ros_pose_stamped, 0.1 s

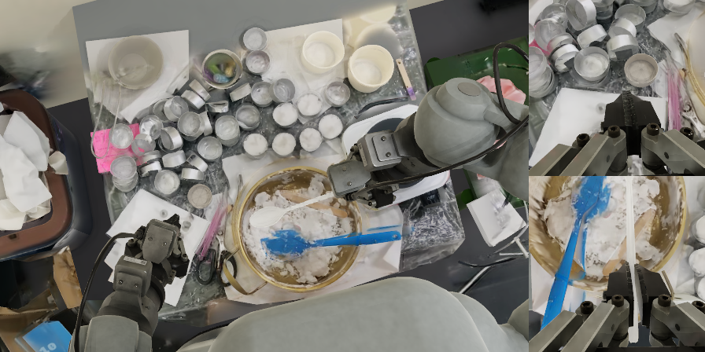R 245 -112 103, -3 36 -93, 100 7 0, 8. L 264 135 57, 56 -30 -77, -47 -88 0, 0. Camera 113 32 1289, 15 -3 -99, -22 -98 0
right_pose: {position: {x: 0.2455, y: -0.1125, z: 0.1025}, orientation: {x: -0.669, y: -0.720, z: -0.124, w: 0.138}}
right_gripper: {position: 0.0078}
left_pose: {position: {x: 0.2641, y: 0.1354, z: 0.0571}, orientation: {x: 0.912, y: -0.229, z: 0.329, w: 0.081}}
left_gripper: {position: 0.0000}

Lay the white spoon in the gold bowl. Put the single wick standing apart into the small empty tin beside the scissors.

right_pose: {position: {x: 0.2448, y: -0.1111, z: 0.0860}, orientation: {x: -0.668, y: -0.721, z: -0.125, w: 0.137}}
right_gripper: {position: 0.0037}
left_pose: {position: {x: 0.2450, y: 0.1467, z: 0.0648}, orientation: {x: 0.912, y: -0.228, z: 0.330, w: 0.084}}
left_gripper: {position: 0.0250}
